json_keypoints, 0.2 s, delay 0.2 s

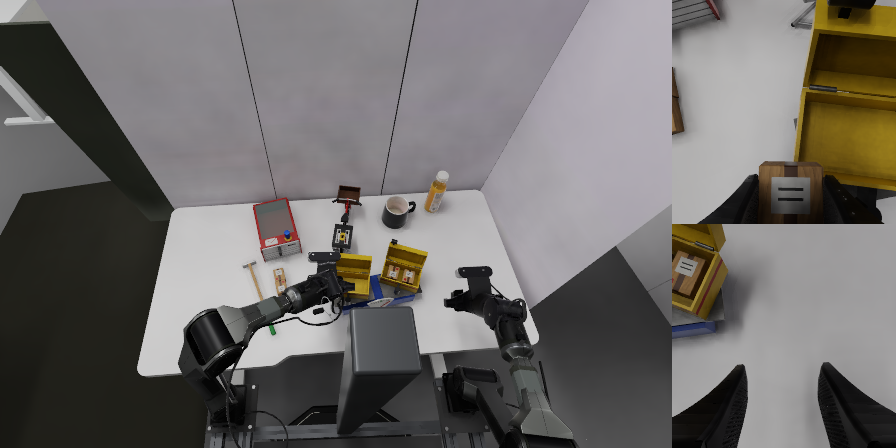R 212 -325 177, 52 2 -86, 3 -100 -1, 40. L 266 39 156, 40 -2 -92, -5 -100 0, 34. Camera -127 34 1072, 55 -3 -84, -5 -100 0
{"right": {"points": [150.3, -326.9, 279.2, 211.6, -294.5, 176.7, 213.3, -354.7, 176.4]}, "left": {"points": [218.1, 41.3, 265.8, 265.0, 12.5, 155.8, 267.4, 66.3, 155.9]}}

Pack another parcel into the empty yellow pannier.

{"right": {"points": [150.1, -326.9, 279.1, 211.3, -294.9, 176.6, 213.0, -354.3, 176.3]}, "left": {"points": [234.7, -7.7, 265.8, 279.6, -38.4, 156.0, 285.2, 11.3, 155.8]}}
